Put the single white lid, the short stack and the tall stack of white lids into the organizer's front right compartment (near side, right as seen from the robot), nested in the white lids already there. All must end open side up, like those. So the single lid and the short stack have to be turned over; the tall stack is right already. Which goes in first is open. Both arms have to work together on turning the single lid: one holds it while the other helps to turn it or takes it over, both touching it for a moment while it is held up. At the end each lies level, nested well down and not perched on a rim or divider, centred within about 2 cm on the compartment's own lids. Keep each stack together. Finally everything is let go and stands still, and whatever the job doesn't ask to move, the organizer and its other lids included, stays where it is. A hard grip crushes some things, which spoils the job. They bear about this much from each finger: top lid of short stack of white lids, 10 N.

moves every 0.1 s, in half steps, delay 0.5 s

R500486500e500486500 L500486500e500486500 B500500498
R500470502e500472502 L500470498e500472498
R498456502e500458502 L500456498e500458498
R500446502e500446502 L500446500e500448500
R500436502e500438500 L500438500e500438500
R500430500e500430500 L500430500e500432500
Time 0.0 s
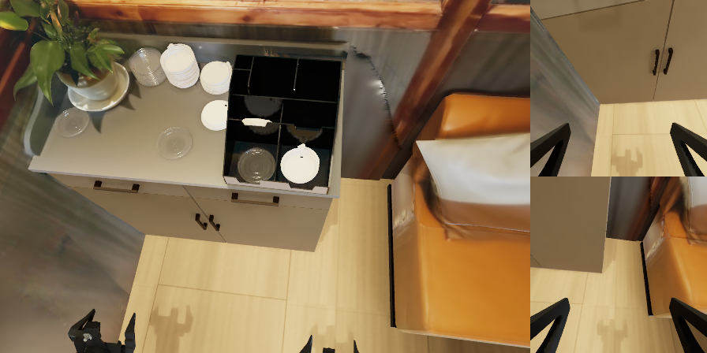C566 R527735242518556581598483490099e521709125 L388731257499551586598517492099e371709140

R500424502e500424500 L500424500e502424498
R498414504e498416500 L502416500e502416498
R500414504e498408500 L500414502e502408498
R502414504e498400500 L498414502e502400498
R500416502e496392498 L496414502e504392498
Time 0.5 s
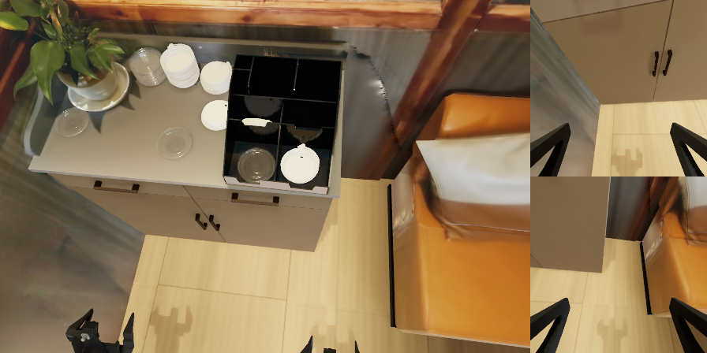C566 R527732242518556581598483490099e521706125 L388728257498552585598517492099e371706140

R496416502e492386499 L498412504e506386497
R494414505e490378499 L500412504e510378497
R494414505e488372499 L500412504e512372495
R496428504e486378499 L498424504e514378495
R495440507e482386500 L499438506e515384493
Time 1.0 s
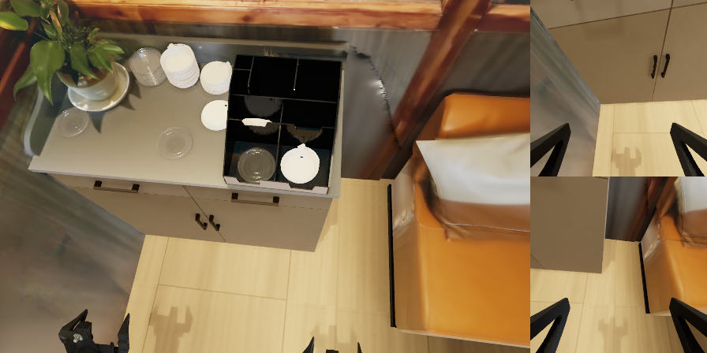C566 R527724242518557580598483490099e522702125 L388720256498553585598516492099e370702140

R494438505e480378500 L498436504e517378492
R494444505e482384500 L498440502e517384492
R494436505e480376500 L498432504e517376492
R494442505e480382500 L496440502e517382492
R494434505e480374500 L498432504e517374492
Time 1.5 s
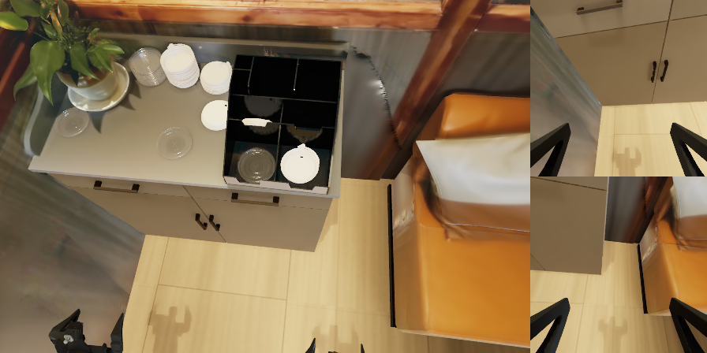C566 R527717241518557580598483490099e523698125 L388713256499552585598516492099e369698141

R496440504e480380500 L496438502e517380492
R494446505e480386500 L498444504e517386492
R496438504e480378500 L498436504e517378492
R496444502e482384500 L496442502e517384492
R496436504e480376500 L498432504e517376492
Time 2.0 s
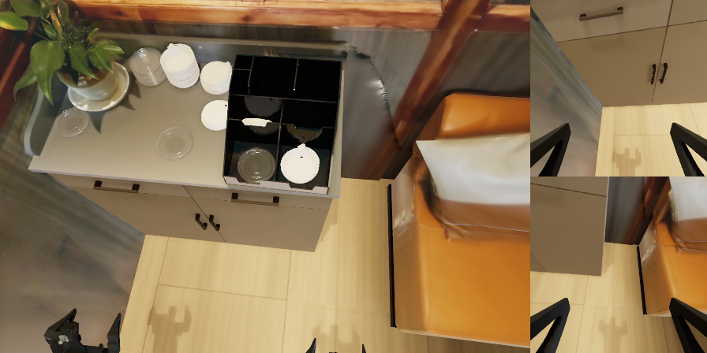C566 R527713241518557580598483490099e523694125 L388709256498552585598516492099e369694141

R496444504e480382500 L498440502e517382492
R496434504e480374500 L498432504e517374492
R496440504e480380500 L498440502e517380492
R495446507e480386500 L498444504e517386492
R496438504e480378500 L498438502e517378492
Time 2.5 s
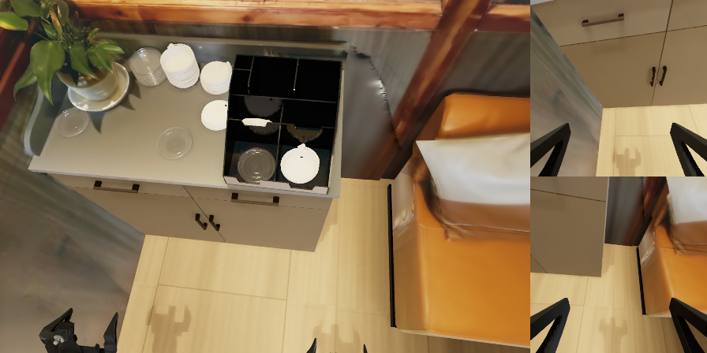C566 R527709241518556580598483490099e523690125 L388705256499552585598516492099e369690141

R494444503e480384500 L496442502e517384492
R496444504e480384500 L498442502e517384492
R496452504e480390500 L496450502e517390492
R496456504e480396500 L498452502e517396492
R496462502e482402500 L498458500e517402492
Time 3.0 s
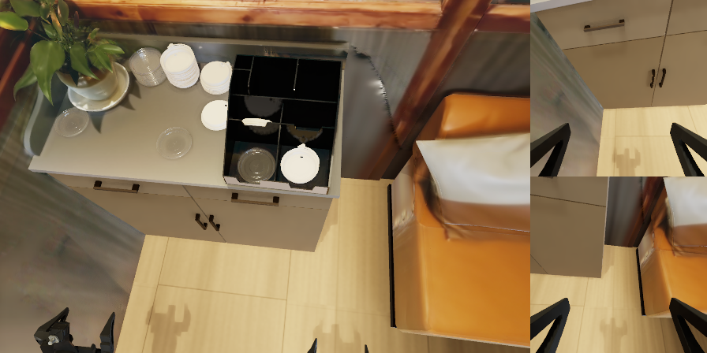C566 R527705241518556581598483490099e523686125 L389701257499552585598516492099e369687141

R498464500e484406500 L496464500e517408492
R498464500e484412500 L496466498e515412493
R496466500e484418500 L496466498e515418493
R494466501e484424500 L500464500e516424495
R496466500e486430499 L500466500e514430495
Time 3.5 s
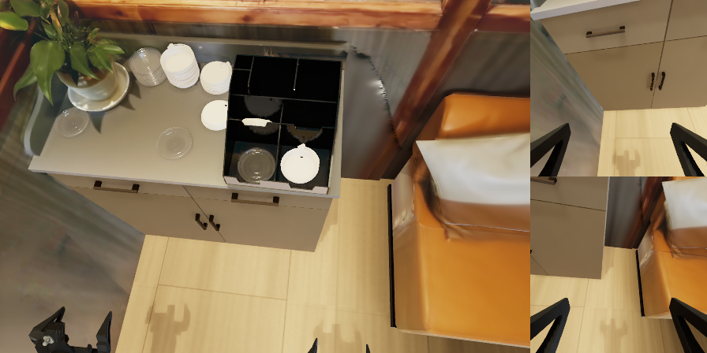C566 R527702242518556581598483490099e523683125 L389697257499551586598517491099e369683141

R500466500e490434499 L500468498e510434495
R502466500e492440499 L498466500e508440497
R502466500e494446499 L498468500e506446497
R504466500e494452499 L502468498e506452497
R504466500e496456498 L500468498e502456498
